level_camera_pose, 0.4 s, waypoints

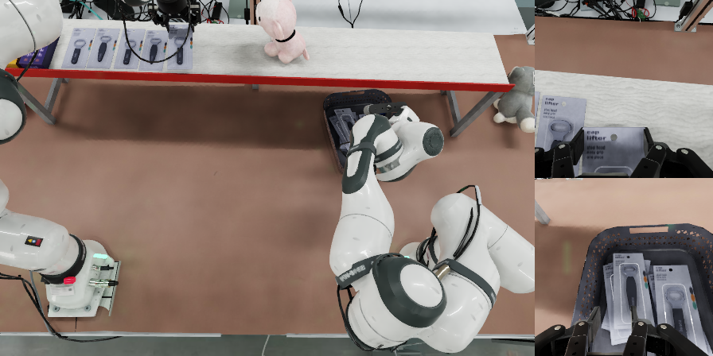R 329 958 584, -22 80 57, 97 11 21, 40. L -243 739 801, -4 97 23, 100 2 7, 68. Camera 1075, 2 92 40, 100 -2 0
R582740396478580557597511521040 L439685450496597523600502507068

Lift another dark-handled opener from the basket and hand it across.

R585746400472581551595517525040 L437687457500597526600500498028
